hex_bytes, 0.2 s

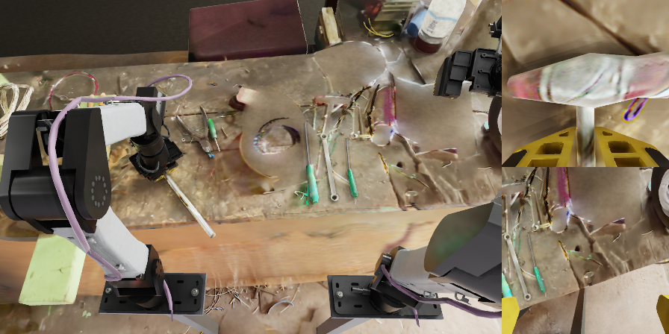R 348 410 369, 12 90 42, 96 0 -27, 94. L -245 694 406, -9 99 10, 78 0 62, 11. Camera 710, -4 86 51, 100 4 0

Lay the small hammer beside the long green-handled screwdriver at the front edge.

80080080080080080000082480F76180F7EE802FFF
